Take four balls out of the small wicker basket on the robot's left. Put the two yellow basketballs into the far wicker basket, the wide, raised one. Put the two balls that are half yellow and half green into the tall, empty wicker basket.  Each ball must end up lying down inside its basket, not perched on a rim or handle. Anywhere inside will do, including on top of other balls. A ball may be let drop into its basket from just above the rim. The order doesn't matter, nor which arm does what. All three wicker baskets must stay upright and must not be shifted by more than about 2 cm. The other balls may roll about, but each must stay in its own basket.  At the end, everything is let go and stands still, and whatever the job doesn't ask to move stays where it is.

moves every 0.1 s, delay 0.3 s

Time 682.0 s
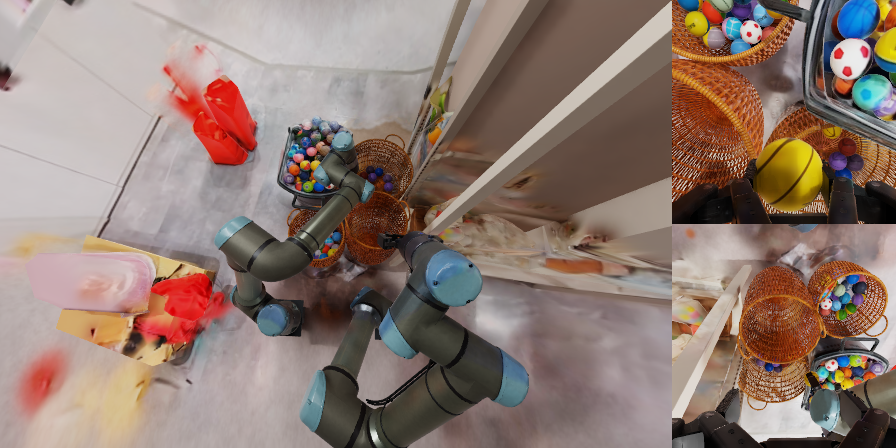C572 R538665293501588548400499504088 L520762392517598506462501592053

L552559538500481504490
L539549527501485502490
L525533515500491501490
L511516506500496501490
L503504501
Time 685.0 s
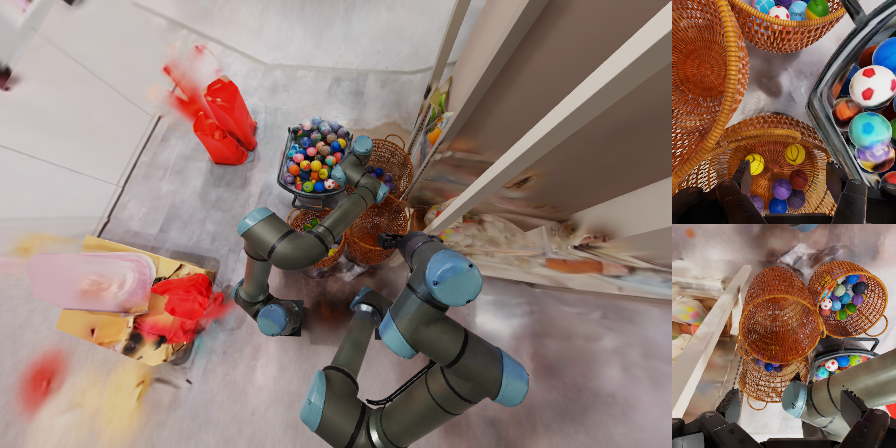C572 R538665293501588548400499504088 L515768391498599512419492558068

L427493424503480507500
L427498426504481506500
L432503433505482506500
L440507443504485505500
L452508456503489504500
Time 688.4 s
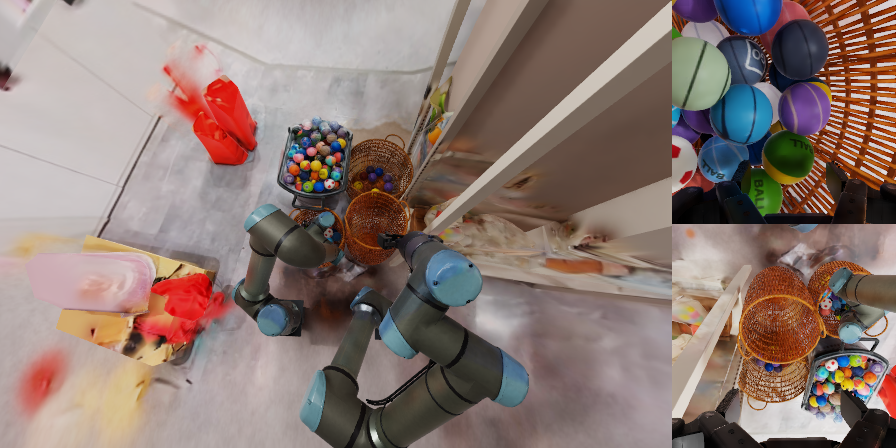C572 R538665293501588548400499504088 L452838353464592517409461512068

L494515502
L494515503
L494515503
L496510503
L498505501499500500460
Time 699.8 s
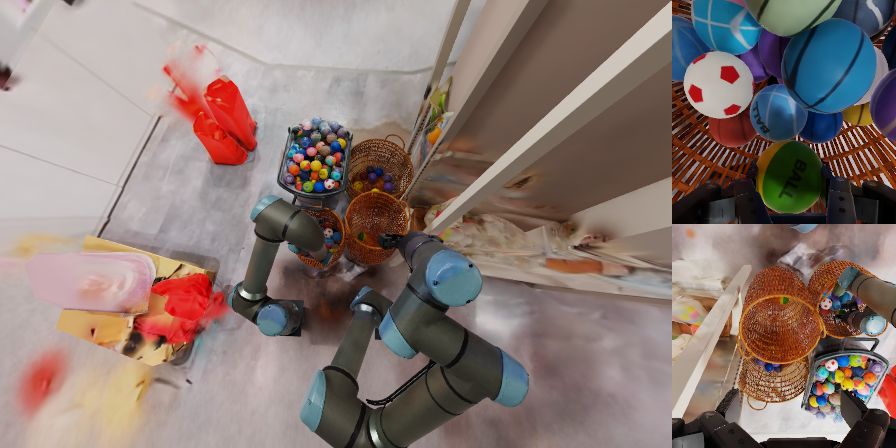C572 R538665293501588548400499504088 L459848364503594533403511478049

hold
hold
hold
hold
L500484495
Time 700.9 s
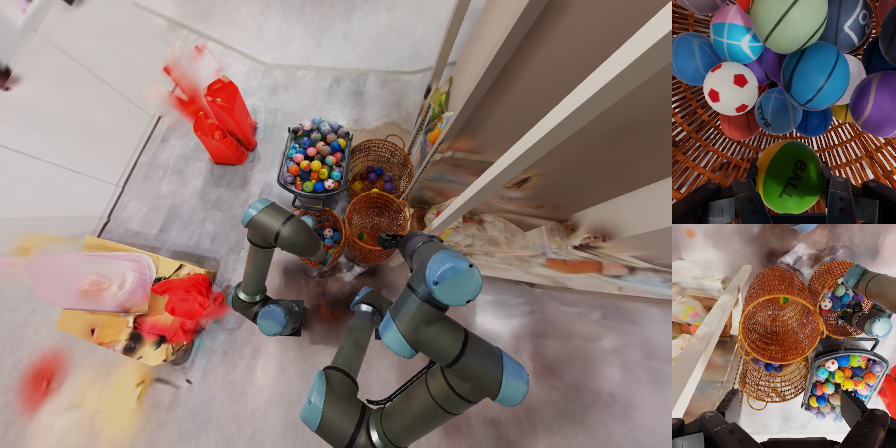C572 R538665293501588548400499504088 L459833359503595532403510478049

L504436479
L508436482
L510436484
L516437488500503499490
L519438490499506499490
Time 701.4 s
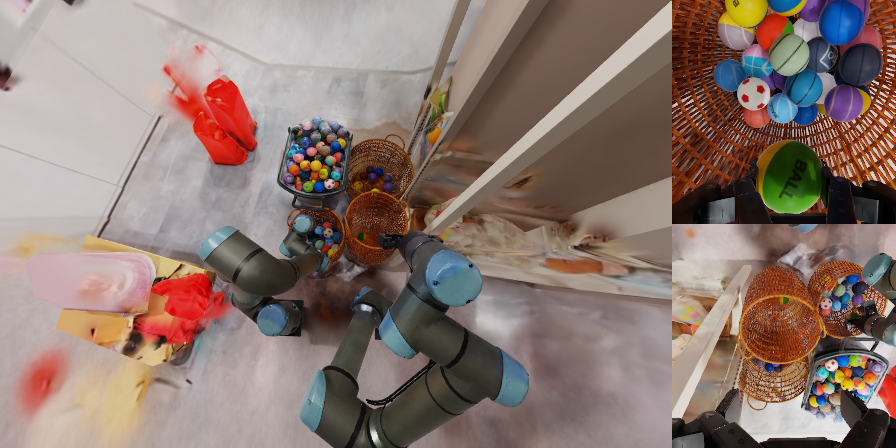C572 R538665293501588548400499504088 L461805349503595532403510478049

L524442494497513500490
L525444495495518501490
L529447499494521501490
L531448501494521500490
L534450504494521500490
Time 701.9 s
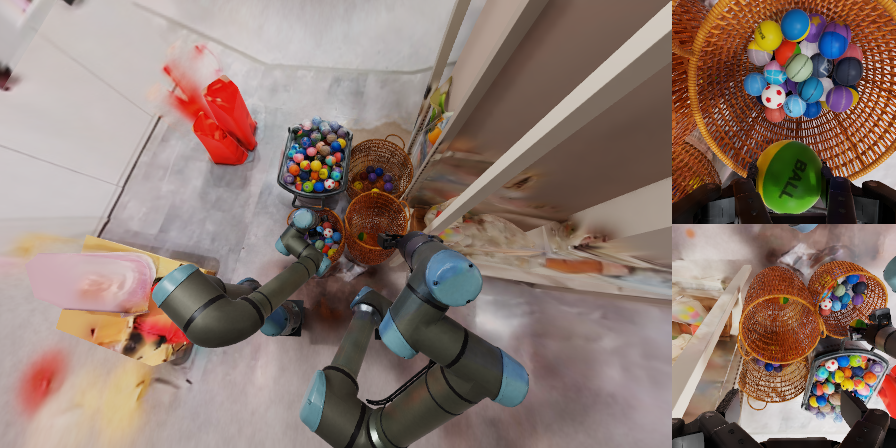C572 R538665293501588548400499504088 L469778345506596528401509490049

L535451505494522501490
L536452505494522501490
L536453505494522501490
L535453505494521500490
L535454506494521501490
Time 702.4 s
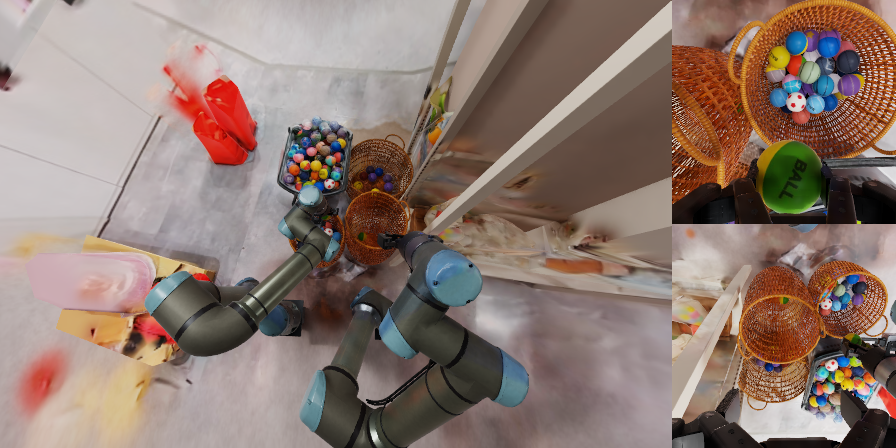C572 R538665293501588548400499504088 L484756346512598515403508523049

L523471504497513500490
L511488502499506500490
hold
hold
hold
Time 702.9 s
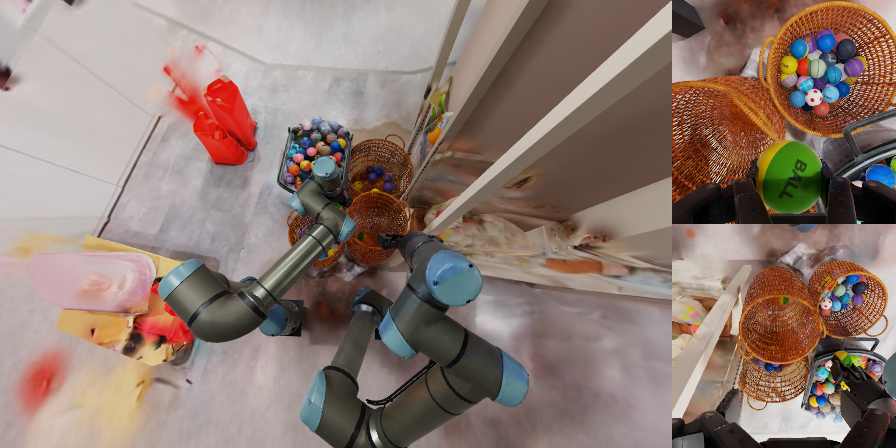C572 R538665293501588548400499504088 L495740348514599505412510546049

L524515502499502500490
L575552504498507500490
L620589498496512500490
L590569495497509500490
L560550491498506501490
L522518496
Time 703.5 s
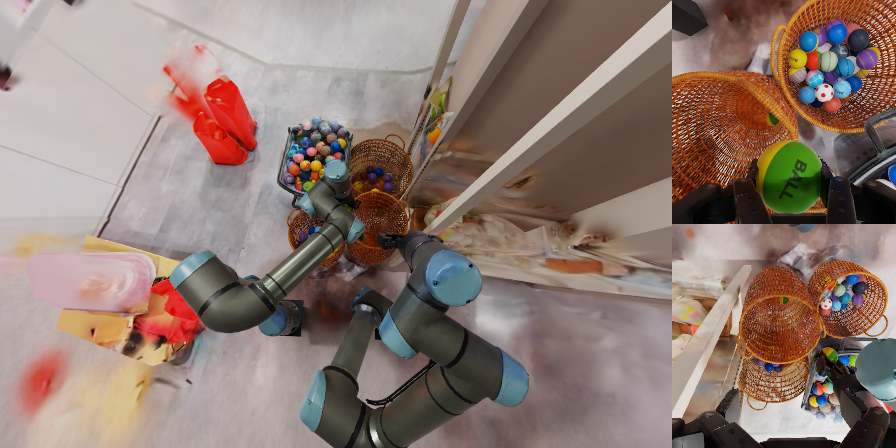C572 R538665293501588548400499504088 L517756348514599502415511552049

L518515497
hold
hold
hold
hold
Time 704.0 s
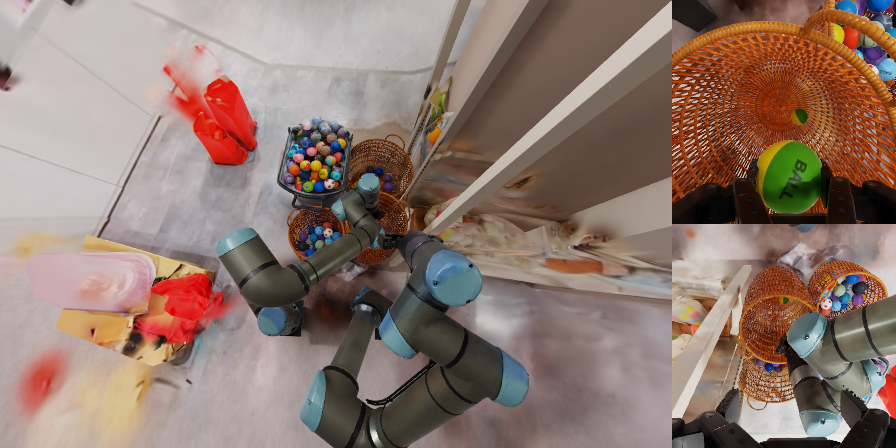C572 R538665293501588548400499504088 L532768346513599499418511556049

L500499501500500499539
L500499501500500499539
L495485501500501499539
L490472500500501500529
L486457500500500500515
L485454500
L485456500
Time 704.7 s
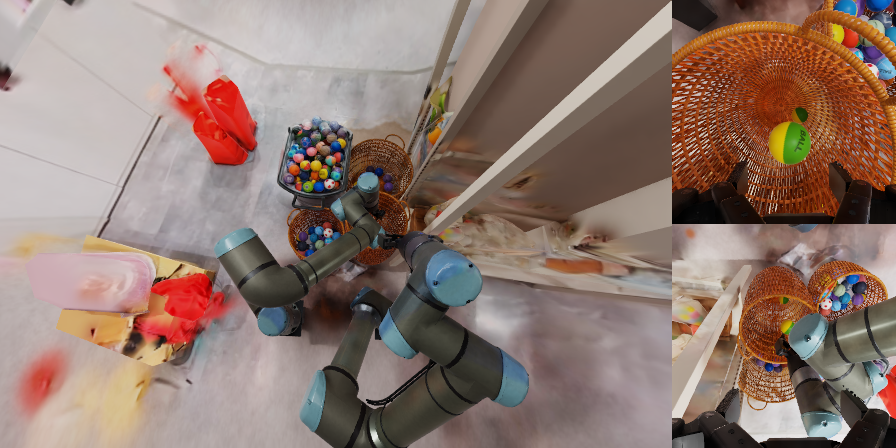C572 R538665293501588548400499504088 L530762346514599499418512556087

L486459501
L492476500
L497489500
hold
hold
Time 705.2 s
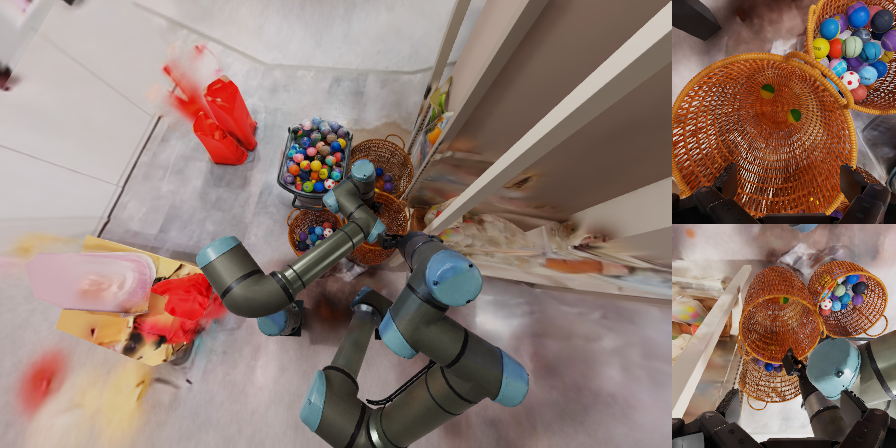C572 R538665293501588548400499504088 L525745347514599499418512556088

hold
hold
hold
hold
hold
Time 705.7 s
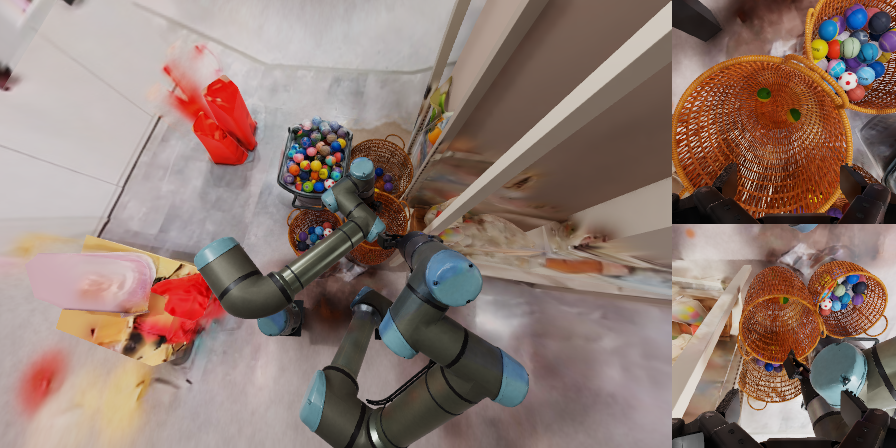C572 R538665293501588548400499504088 L525745347514599499418512556088

hold
hold
hold
hold
hold
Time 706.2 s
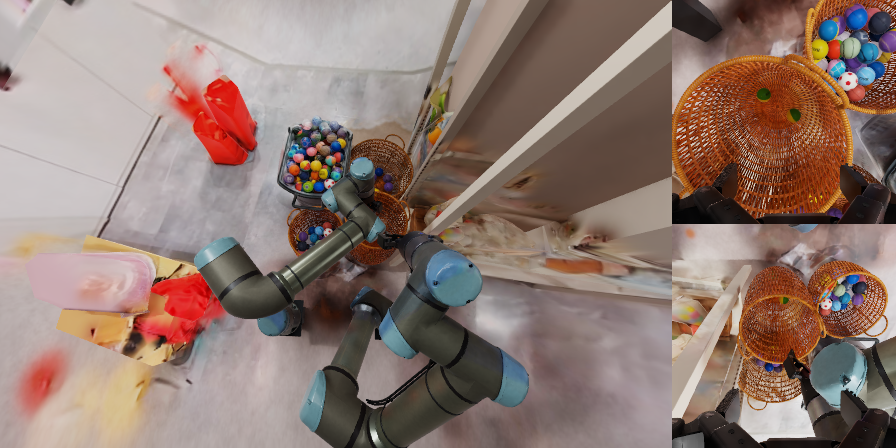C572 R538665293501588548400499504088 L525745346514599499418512556088

hold
hold
hold
hold
hold
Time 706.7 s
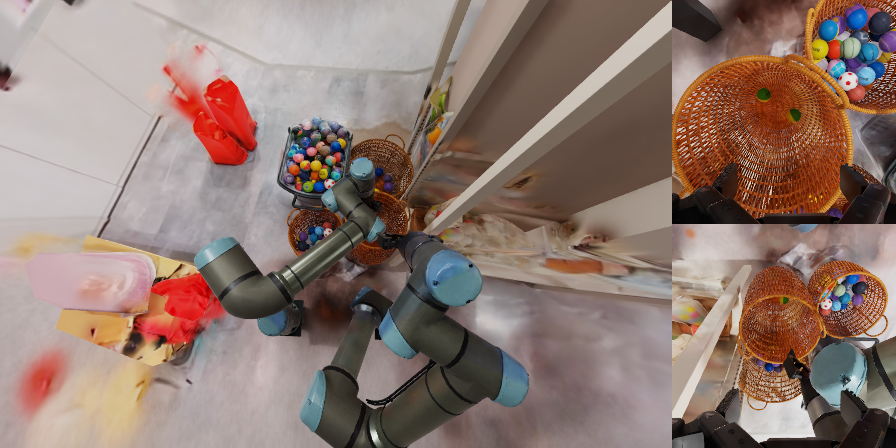C572 R538665293501588548400499504088 L525745346514599499418512556088

done
